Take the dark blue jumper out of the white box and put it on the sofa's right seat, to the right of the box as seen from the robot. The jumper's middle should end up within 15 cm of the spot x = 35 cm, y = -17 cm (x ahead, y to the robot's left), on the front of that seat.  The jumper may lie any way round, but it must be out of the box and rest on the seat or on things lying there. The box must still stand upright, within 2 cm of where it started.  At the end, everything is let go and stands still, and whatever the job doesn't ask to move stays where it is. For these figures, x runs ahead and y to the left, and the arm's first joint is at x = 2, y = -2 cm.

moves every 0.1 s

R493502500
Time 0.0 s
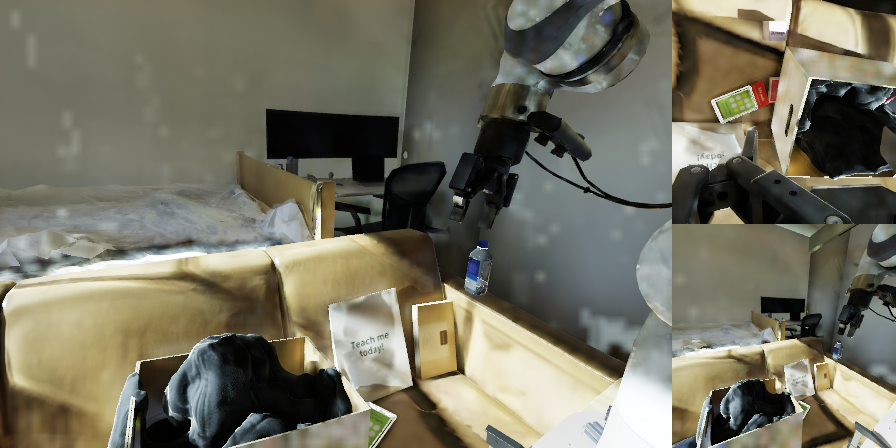C516 R555540383474596488423472443089e621458282

R485503499500500499500
R469507498501501498500
R454510498502502497500
R437515498502502495500
R426518497502503494500
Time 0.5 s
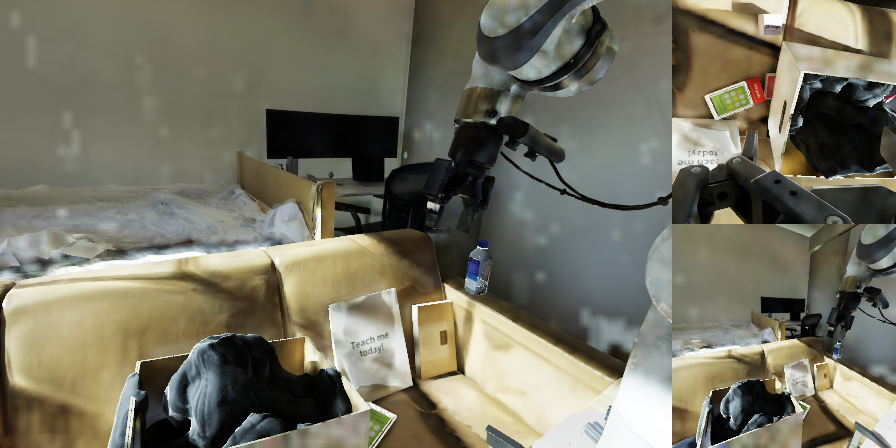C516 R543542381477597490422476443089e619455287

R418521498502503493500
R414521499502503493500
R411521501502503492500
R409521502501503492500
R408523502501504492500
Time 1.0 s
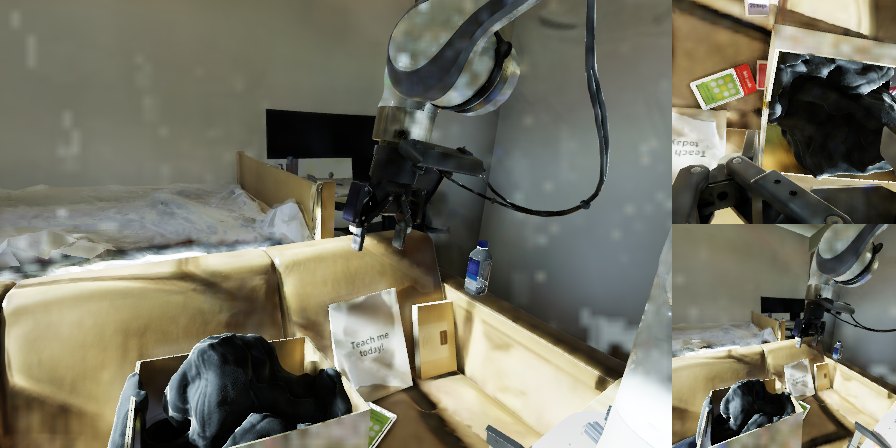C516 R514550379486599496419487443089e604446302

R407525502501504492500
R407528503501504492500
R408530504502503492500
R409533505502503493500
R410535505501503494500
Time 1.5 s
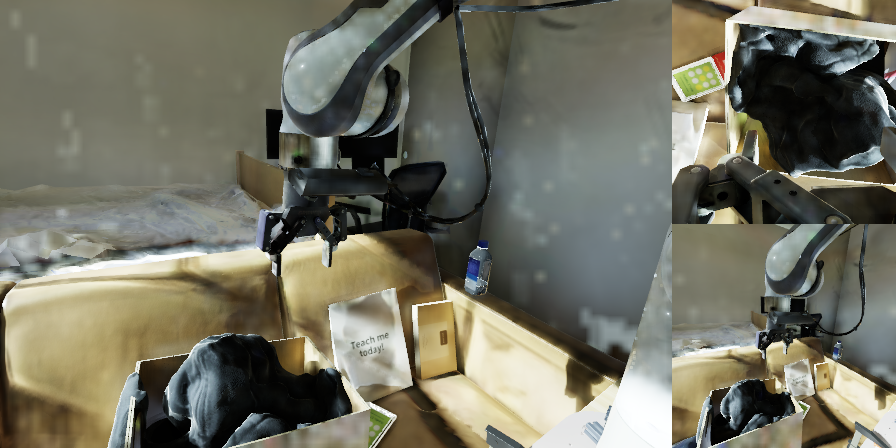C516 R484560377496600499416496446089e581444322

R416535505501502495500
R421535505501502496500
R432532506501502498500
R441528505
R454521505
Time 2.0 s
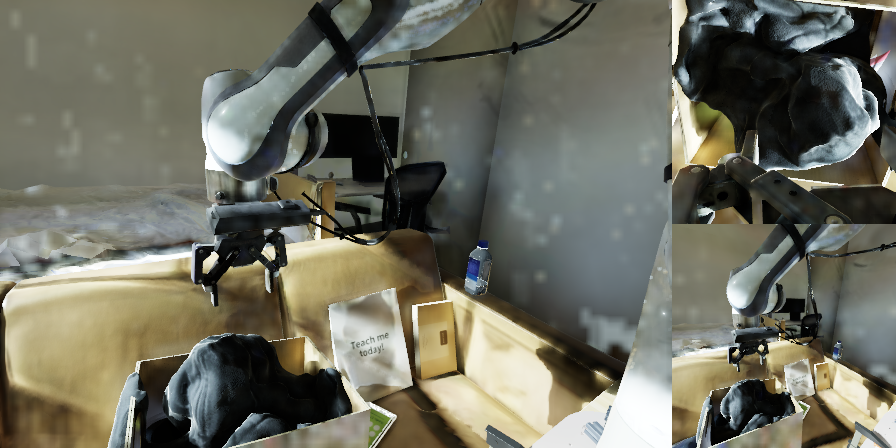C516 R461572376500600499415500447089e561451338

R464515505
R475508506
R484502506
R490499506
R494497505
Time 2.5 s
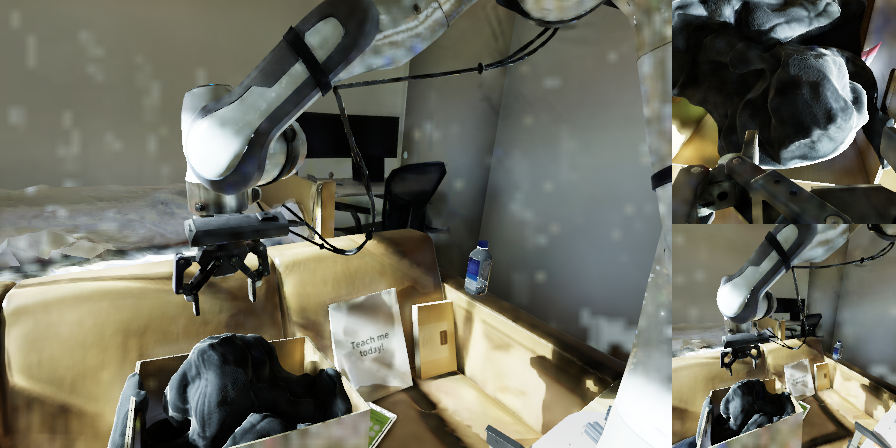C516 R454576376500600498415499447089e555455342

R495497504
R496497504
R496498503
R497499502
hold
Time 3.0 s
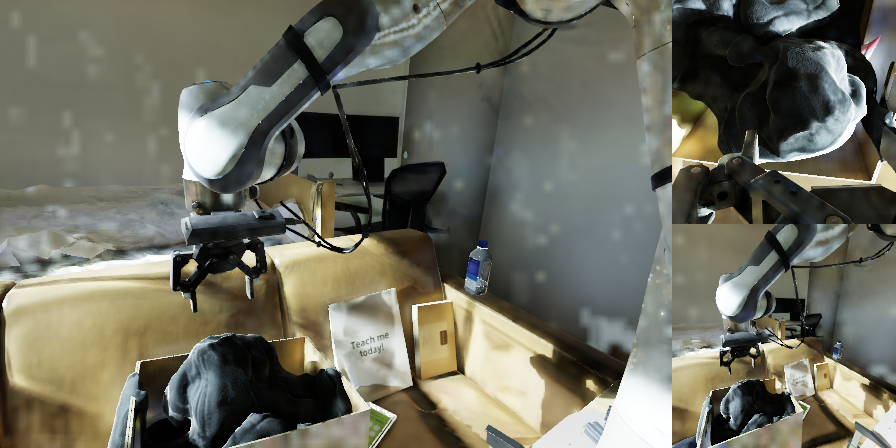C516 R453575377499600500415500447089e554455342

hold
hold
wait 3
R501506501
R500514502
R499528504499499499500
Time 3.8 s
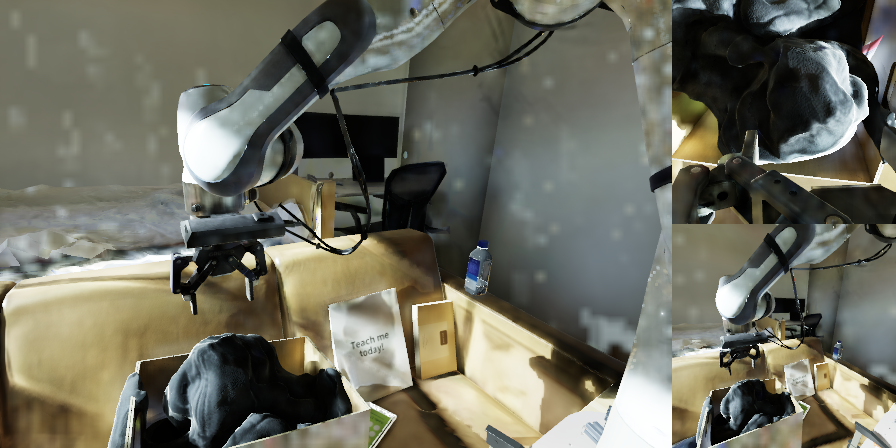C516 R453577377500600500415500447089e553456343

R497541506
R494550507
R492556506
R492554505
R493550503
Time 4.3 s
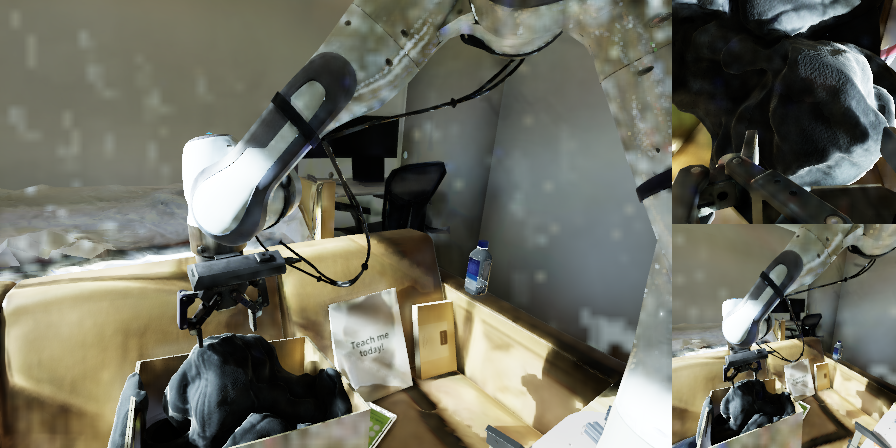C516 R453595379502600499415501447089e546463348

R493542503
R494535503
R495527503
R496522503
R497514503501499501460
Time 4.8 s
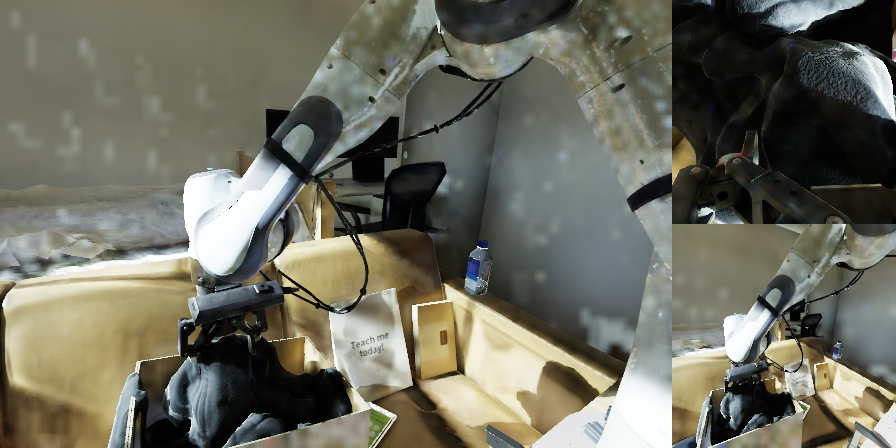C516 R452606379502600499416501446087e541469351

R498508502501500501460
R499504502501500501460
R500502502501500501460
R501503501500500500460
R501503500500500501460
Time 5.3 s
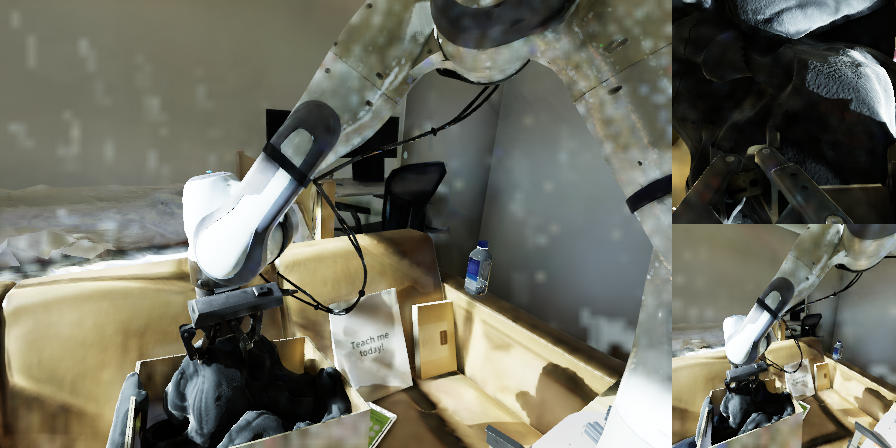C516 R451607379501600499416501446061e540470352

R501503500500500501460
R501503500500500501460
R501503500
R501503499
R501502499
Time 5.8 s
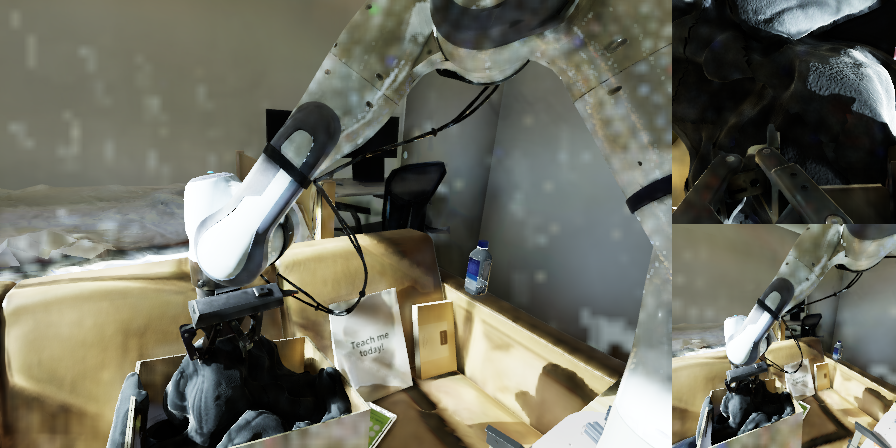C516 R451607380501600500416500446060e540470352

R501502498
R502502498
R502502498
R502502498
R502501498
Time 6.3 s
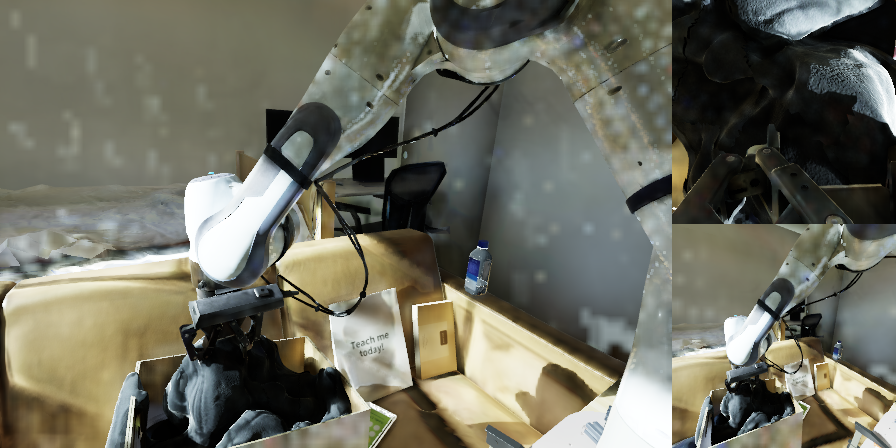C516 R451607380500600500416500446060e540470351

R502501499
R502501499
R501501499
R501501498
R501501498
R501495498
R501488499
R501474499
R501460499
R502439498
R503421497
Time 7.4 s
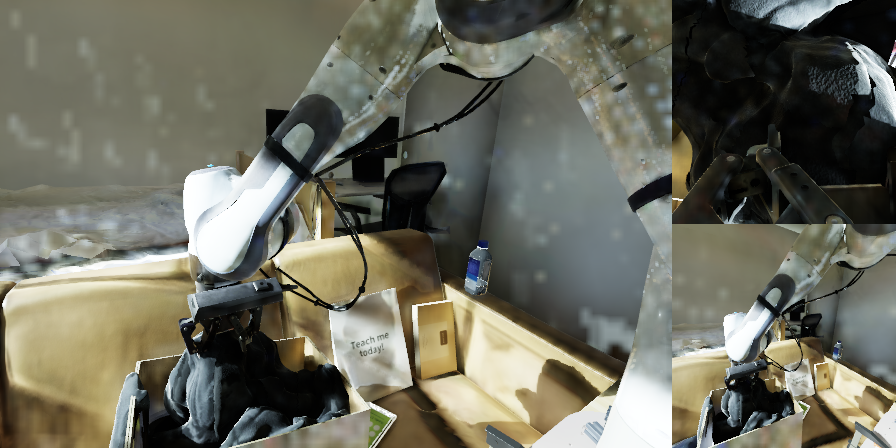C516 R451603381500600501415500447060e542467350

R503402496
R504390495
R504384494
R505383494
R505384493497498499490
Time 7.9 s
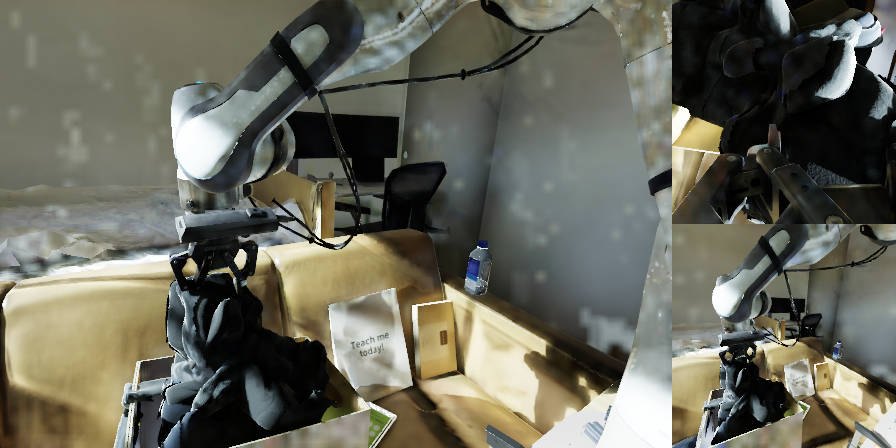C516 R450572381501600502415502448059e552457342

R505386493497498500490
R508387494497498500490
R510388495497498500490
R515388495497498500490
R518388496497497500490
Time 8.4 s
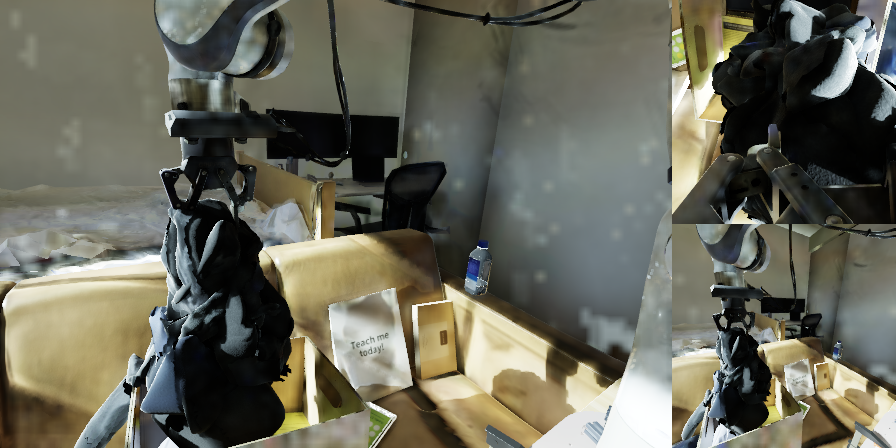C516 R451538381501600502414502448059e561450336

R523389496497497500490
R527390497497497500490
R530397497497497500490
R532403497496497501490
R531416496496497501490
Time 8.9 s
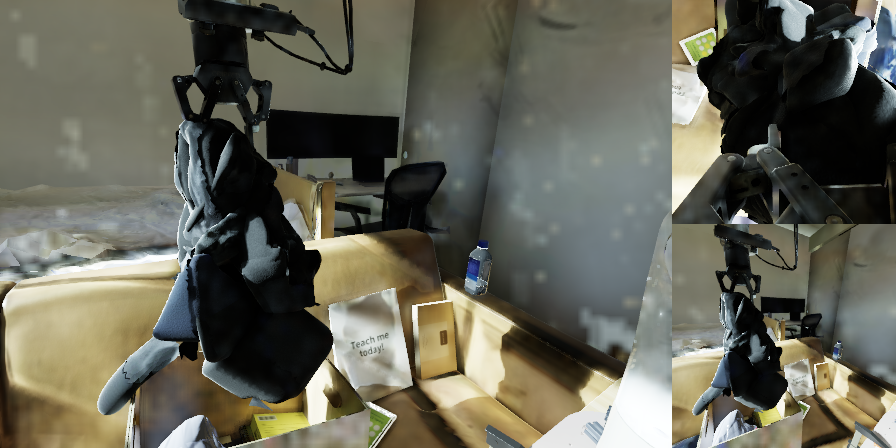C516 R459507383502600502414503448059e567447332

R529426495496497501490
R525440494497497501490
R521450493497497501490
R515462492497497501490
R512470491496496501490
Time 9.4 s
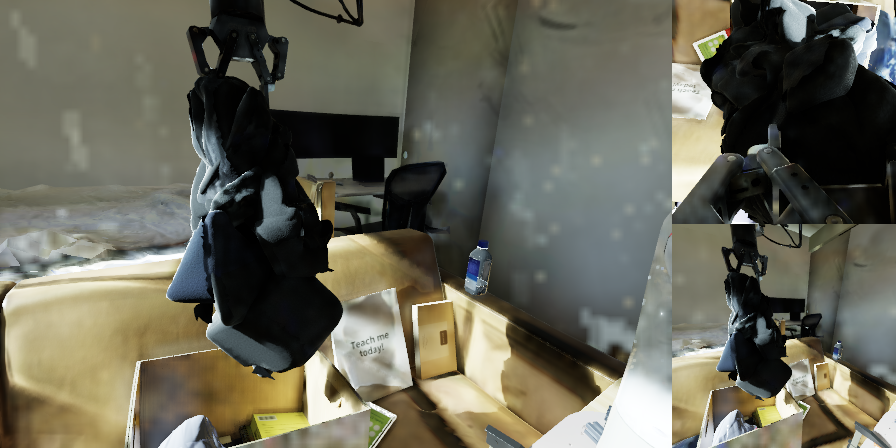C516 R465494384502600502414503449059e569447331

R510475491496496501490
R509478491496496501490
R508478491497497501490
R508478491497497501490
R507480492498497501490
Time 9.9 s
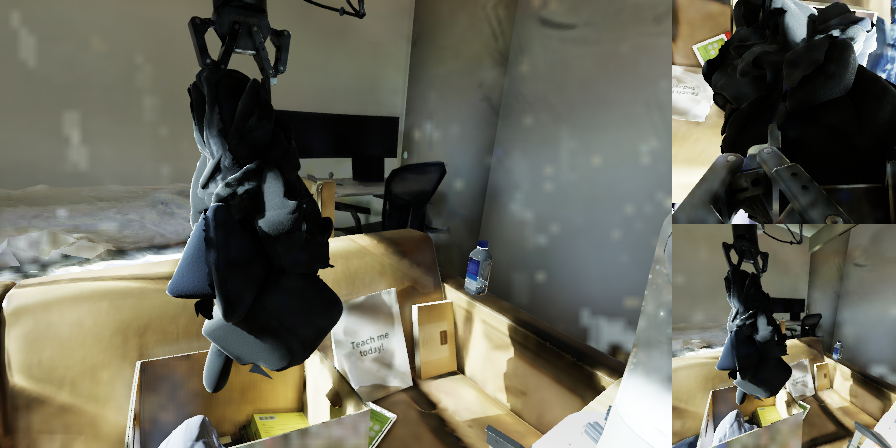C516 R465492384502600501415502448059e569447331

R506485494
R504492496
R502499497
R500503499
R499504500
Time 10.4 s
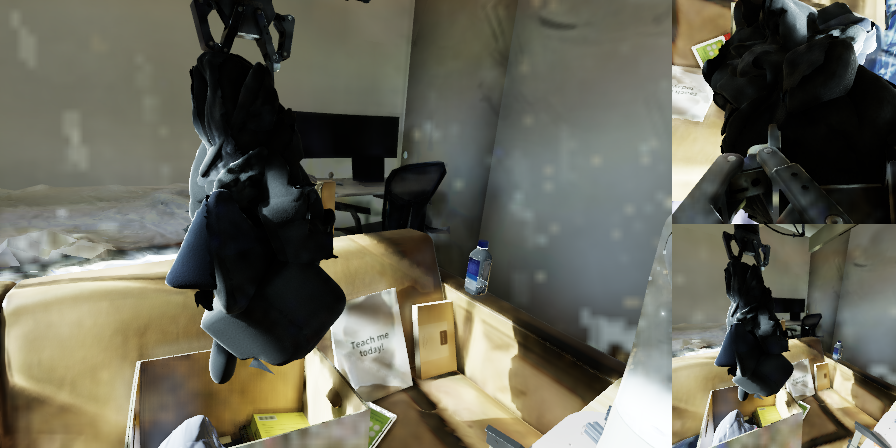C516 R467487382501600500416501446059e570446331

R499504501
R500504501
R499504501
R499503501
R499502501
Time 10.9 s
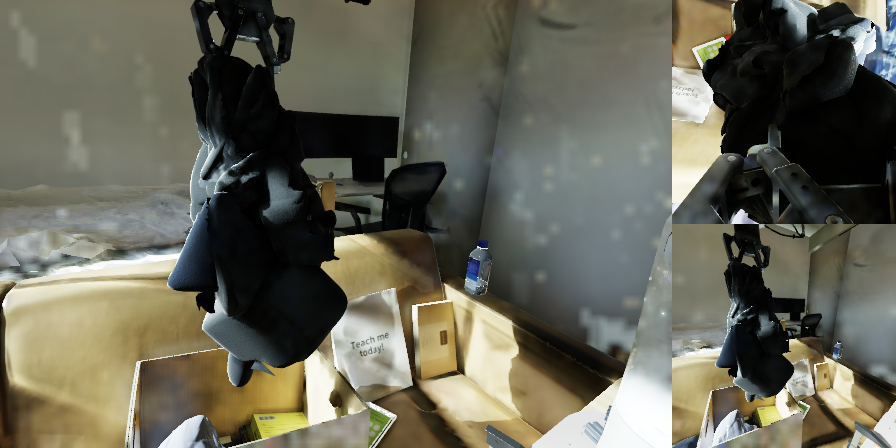C516 R467488382501600499416501446059e570446331

hold
hold
hold
hold
hold
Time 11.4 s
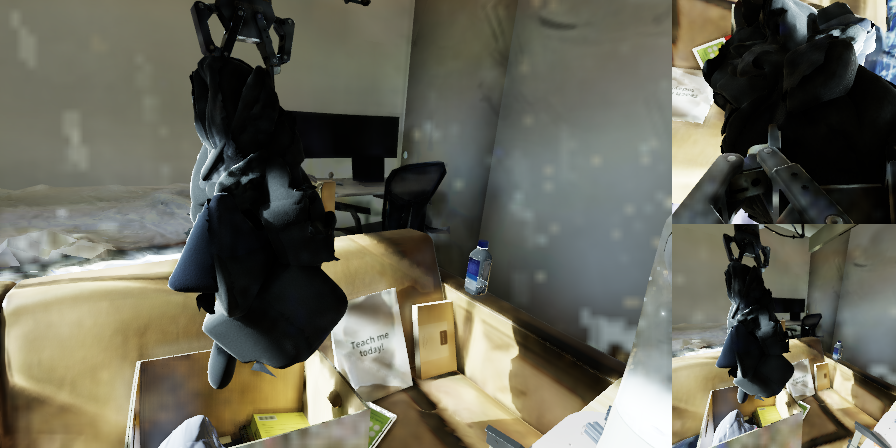C516 R467488382502600499416501446059e570446331

hold
hold
hold
hold
hold
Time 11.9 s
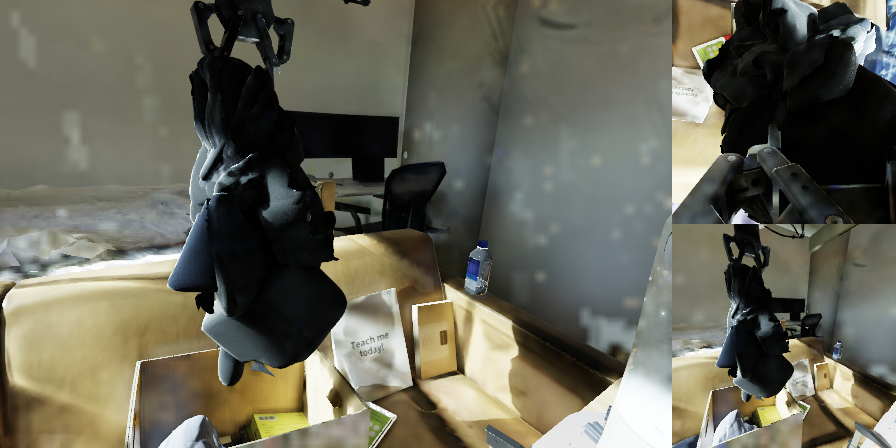C516 R467488382501600499416501446059e570446331

hold
hold
hold
hold
hold
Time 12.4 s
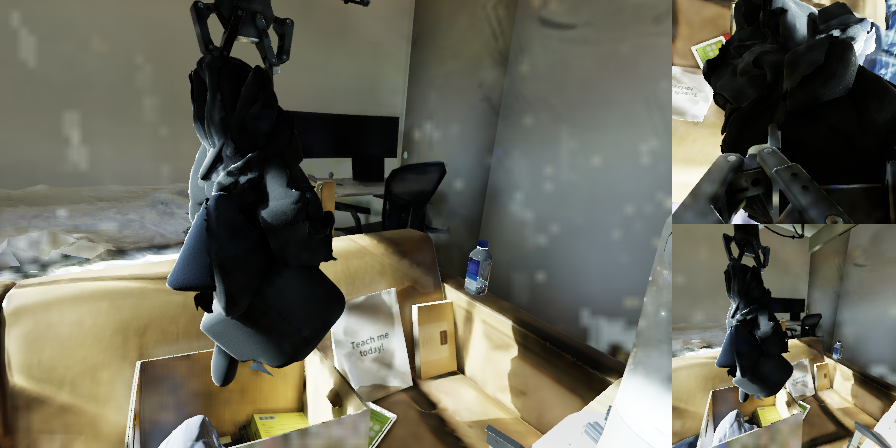C516 R467488382501600500416501446059e570446331

hold
hold
hold
hold
hold
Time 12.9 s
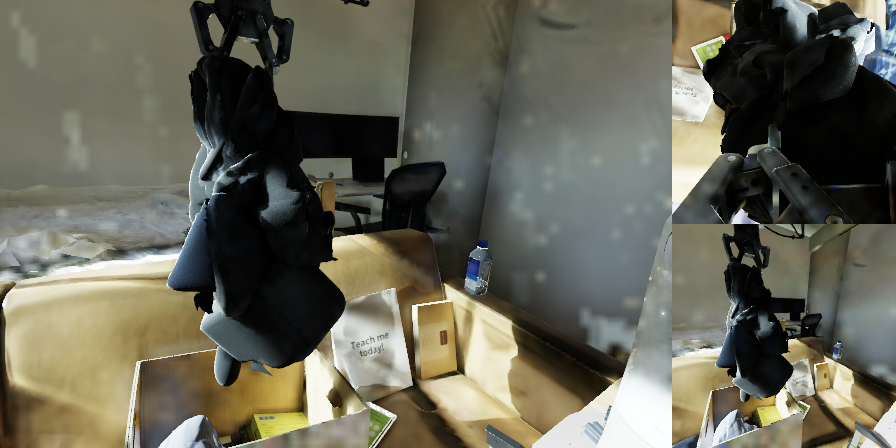C516 R467488382501600499416501446059e570446331

hold
hold
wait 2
R508500501
R515499502
R531498505
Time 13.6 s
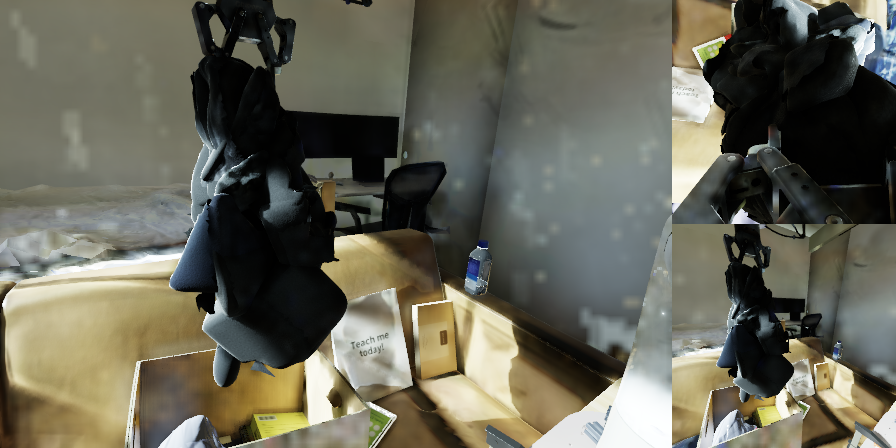C516 R467488382501600500416501446059e571446330

R544497508
R562496510
R575495511
R586495510498498502490
R592496508497498503490
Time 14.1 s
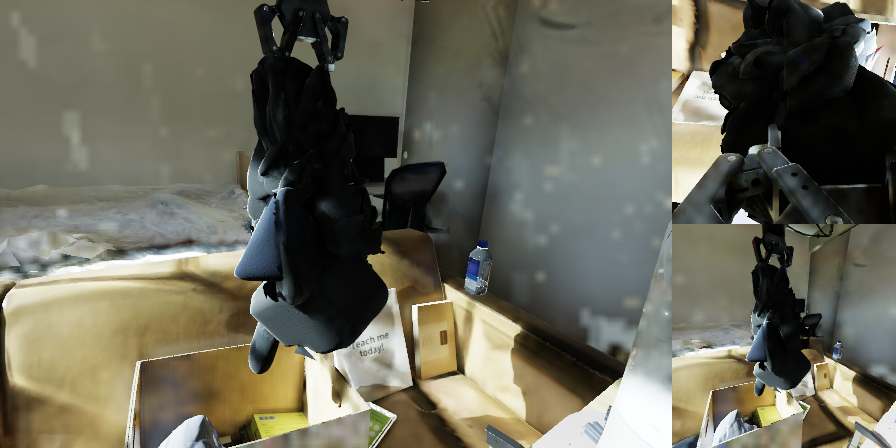C516 R491486388504600502415504448059e584443321

R594497506497498503490
R594498504497498503490
R592498503497497503490
R592498503497497502490
R592499504497497502490
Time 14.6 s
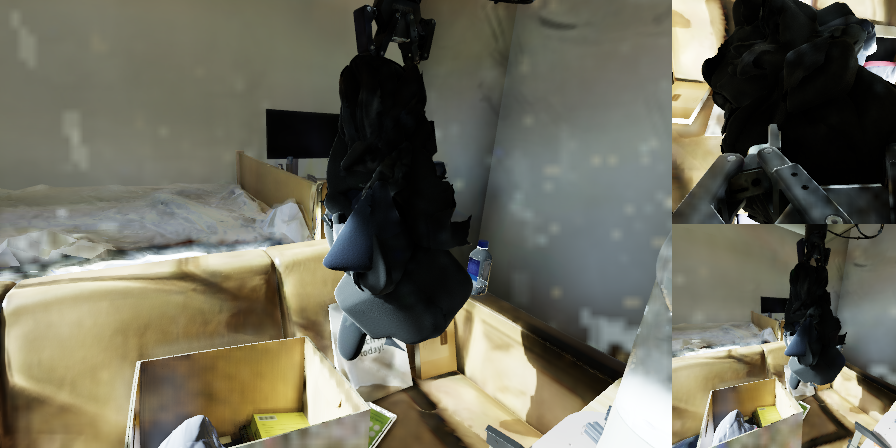C516 R521484393501600501414502449059e600444308

R593500505498497501490
R593507506498496500490
R591514506498496500490
R585529505498496499490
R579541505498496500490
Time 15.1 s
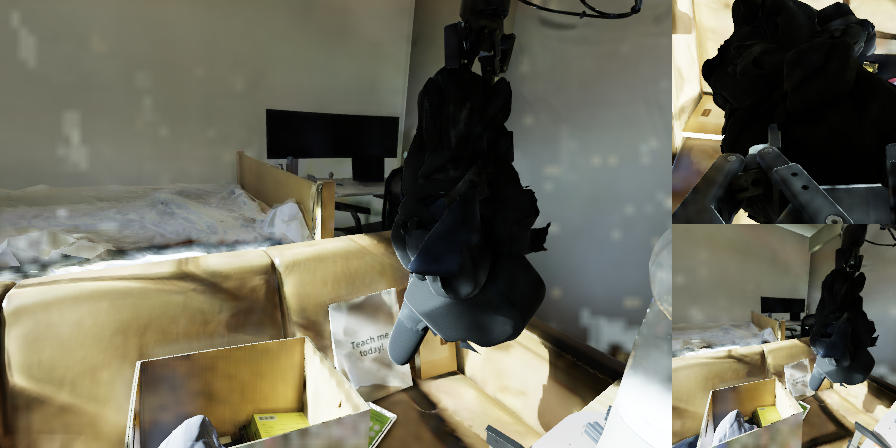C516 R559489397501600500414501449059e613449296

R565557505499496500490
R552569506500497501490
R536579504501497501490
R524585502501496501490
R513587500501496501490
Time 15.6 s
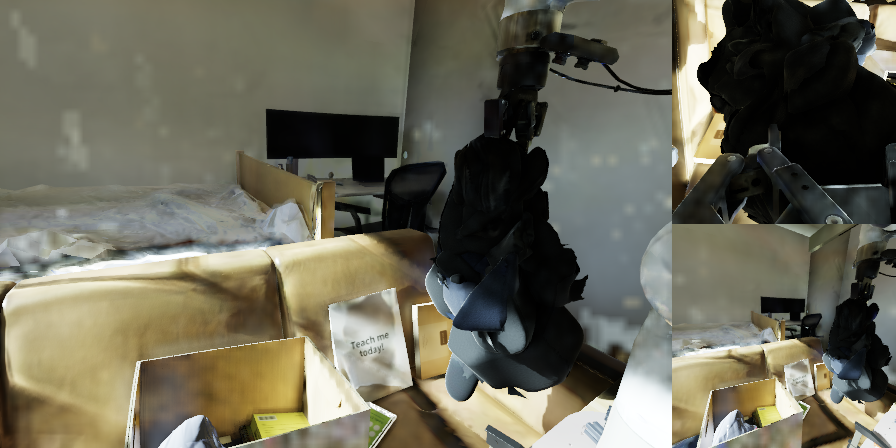C516 R576513399502600499414501449059e619453288

R507588500501497501490
R504587500501497501490
R503586500
R504586501
R504586503
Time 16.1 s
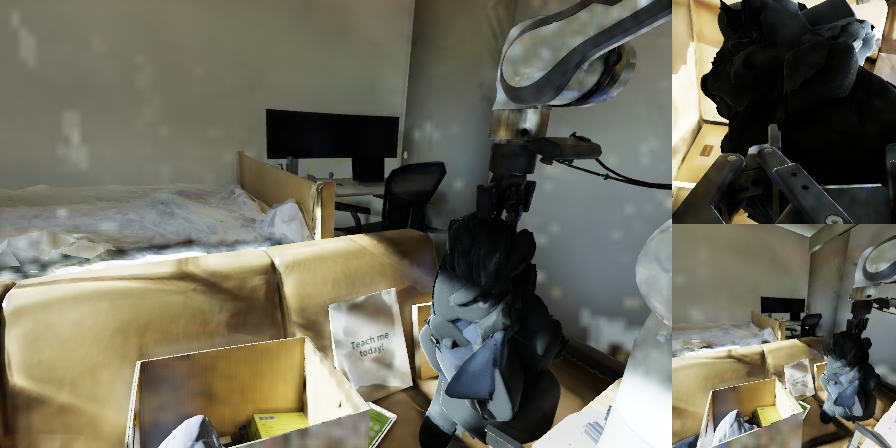C516 R576551398500600500415501447059e618453290

R505586506
R506585509
R507582514
R508579518497499498490
R509572523497499497490
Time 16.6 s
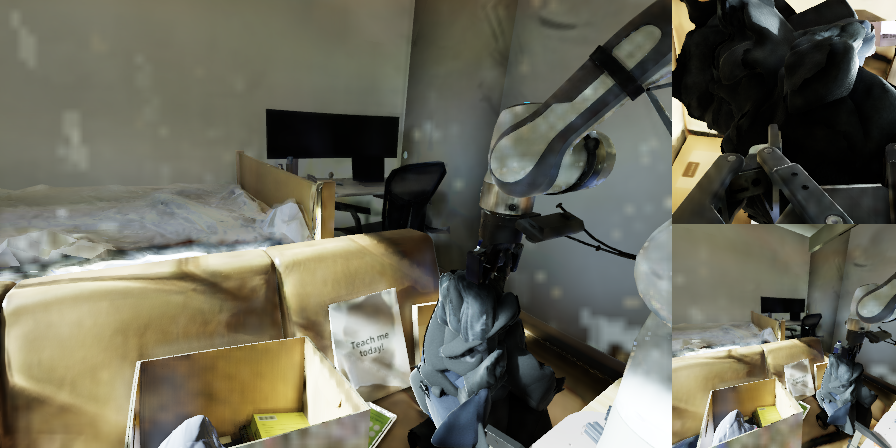C516 R576580399498600502415500447059e609446307

R508567526497499497490
R506559528497499498490
R506553531498499497490
R508546531498499497490
R508540530499499496490
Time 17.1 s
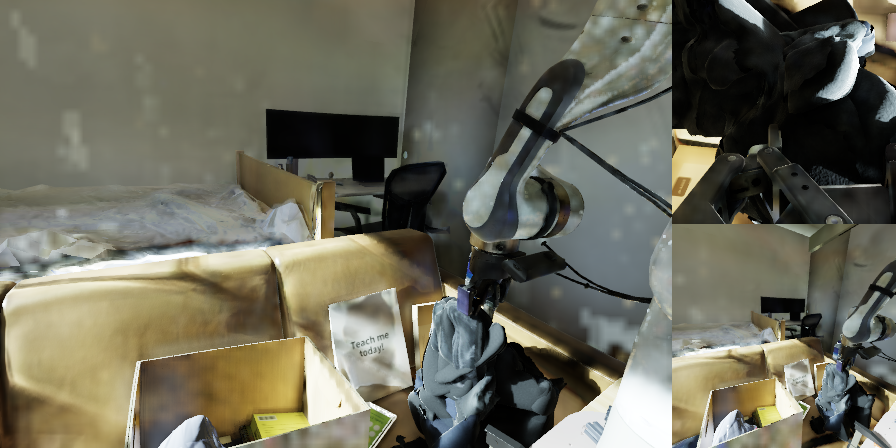C516 R576599405497600501415498447059e593444334

R509533526498498496490
R508528521498498496490
R505520516499498497490
R504515511499499498490
R505510508
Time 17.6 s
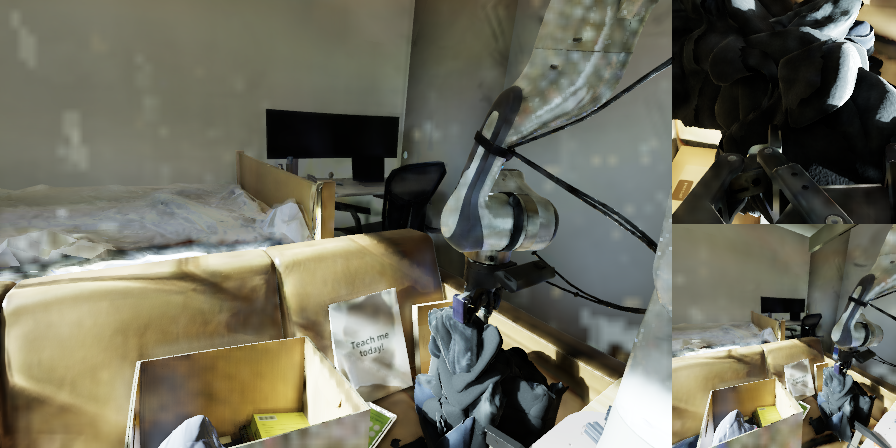C516 R576606409499600501415500447059e583447344

R506508506
R506507506
R506507505
R505506505
R505506503
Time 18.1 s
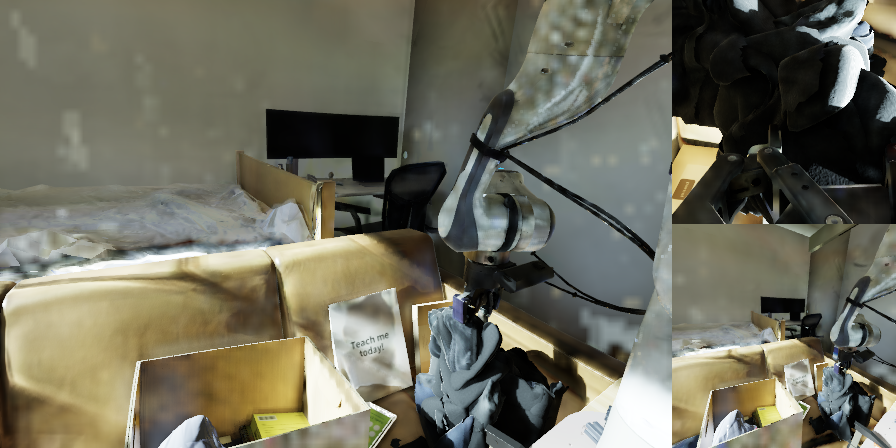C516 R577607411500600501416500446059e582448346

R503504500
R502503499
R500501498
R500499497
R499498497
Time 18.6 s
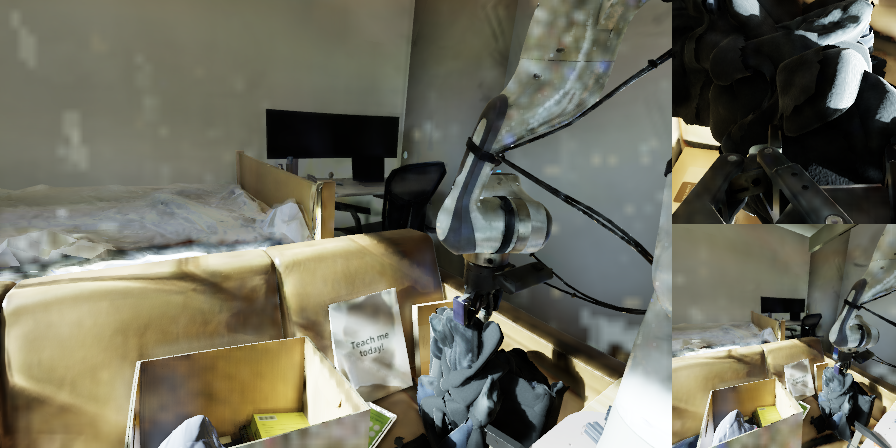C516 R578608411501600500416501446059e580449348

R499498497
R499498497
R499498497
R499498497
R499498497
R499498497
R499498497
R499498497
R499498497
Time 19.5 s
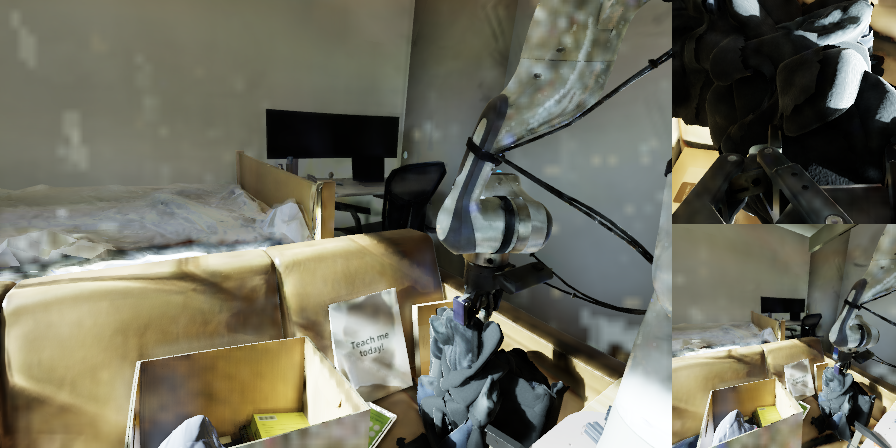C516 R578608411501600500416501446059e580449348

R499498498
R500499499
R500499499
hold
R500499501500500500530
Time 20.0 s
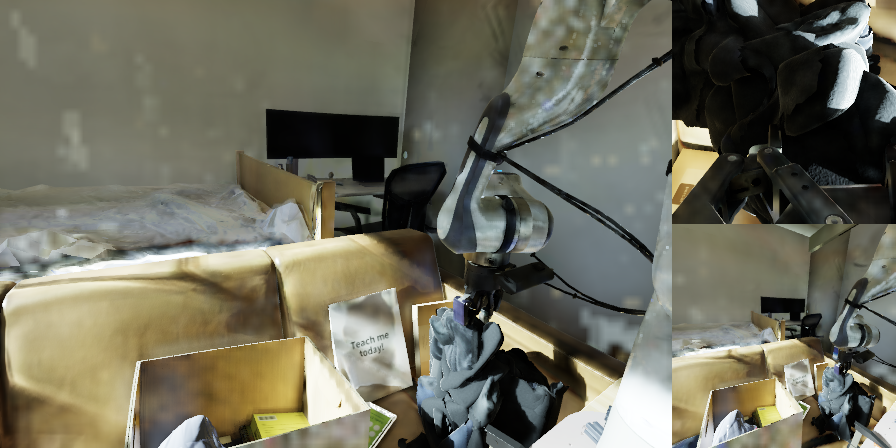C516 R578608410500600499416500446059e581448347

R500499501500500499530
R501500501500500499530
R501500502500500499521
R500500502500500500512
hold
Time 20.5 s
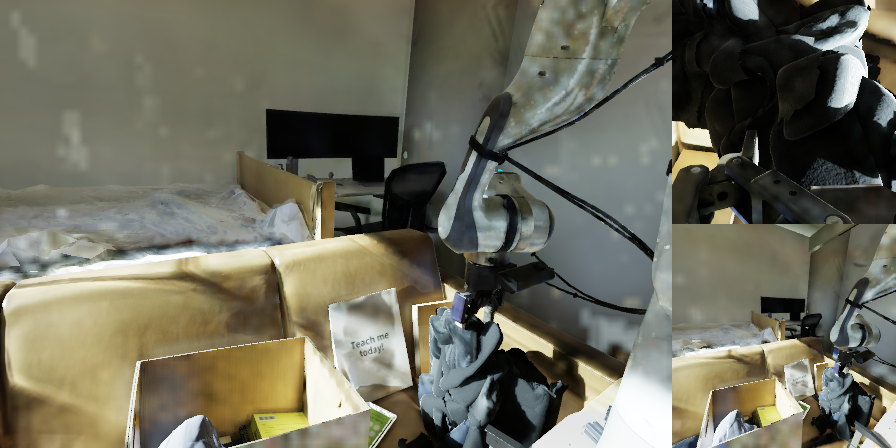C516 R578607410500600499416500446089e581448347

hold
R499500502
R499500502
R499500502
R499500502
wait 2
R499493501
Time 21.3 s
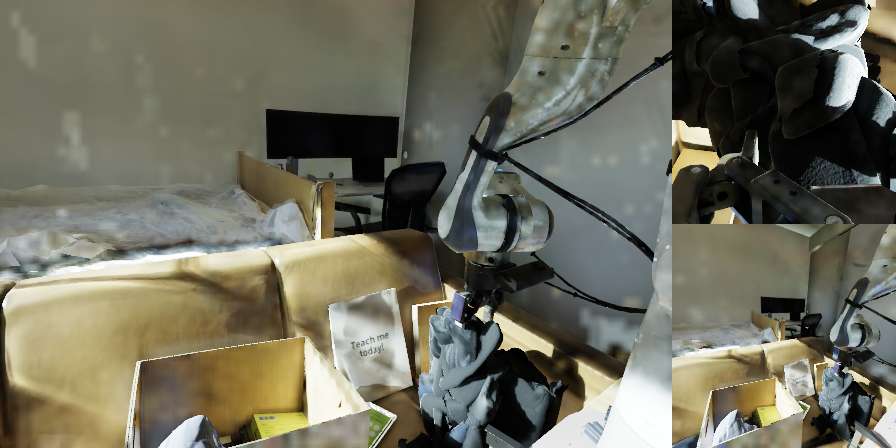C516 R578607411500600499416500446089e581448347

R500486500
R500470499
R500456498
R499437495
R499424491
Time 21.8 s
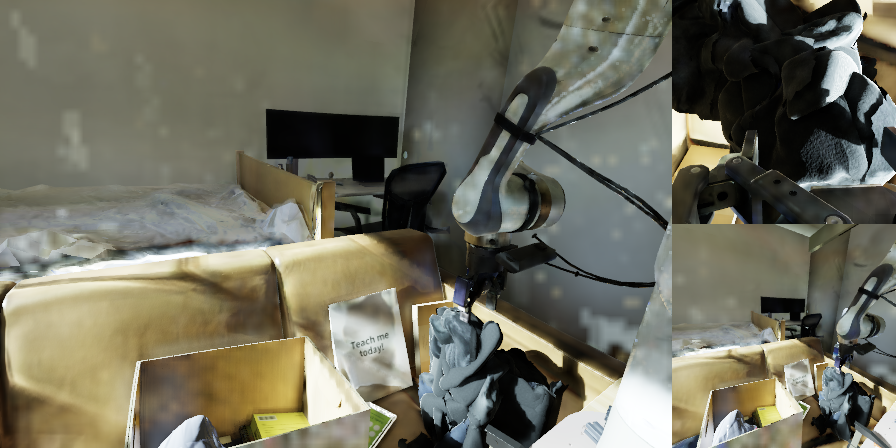C516 R579599411503600498416501445089e590445339

R501420488502501502500
R505422485503501502500
R507433484503501502500
R507444483503500501500
R505459485
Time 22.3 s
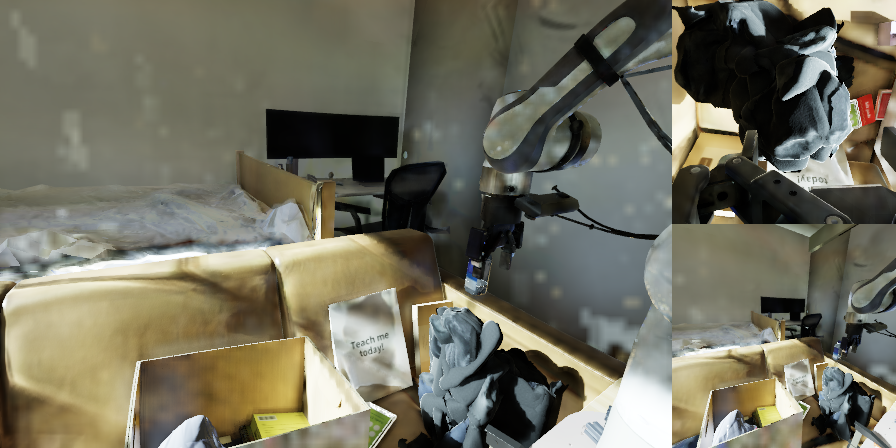C516 R581572408500600498416499446089e610445311

R504471487
R502485490
R502494493
R501501495
R501503496
